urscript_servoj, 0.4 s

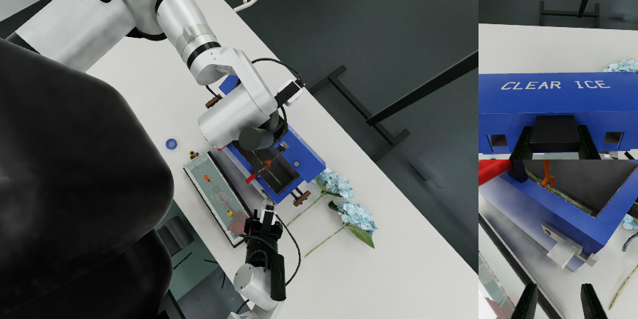R joints 11 -36 8 -121 -54 41 -129, 256 -188 139, 50 50 -70, 71 -71 0, 43. L joints -106 41 -76 -108 63 89 -11, 396 12 345, 45 5 -89, 10 -100 0, 40. Camera 202 -124 894, 12 18 -98, 82 -58 0
servoj([0.1930, -0.6277, 0.1463, -2.1034, -0.9341, 0.7197, -2.2488]) # right
rq_move(130) # right
servoj([-1.8420, 0.7120, -1.3290, -1.8830, 1.0935, 1.5578, -0.1904]) # left
rq_move(139) # left

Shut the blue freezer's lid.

rq_move(128) # right
servoj([-1.8602, 0.7087, -1.3607, -1.9414, 1.1177, 1.5583, -0.2638]) # left
rq_move(155) # left
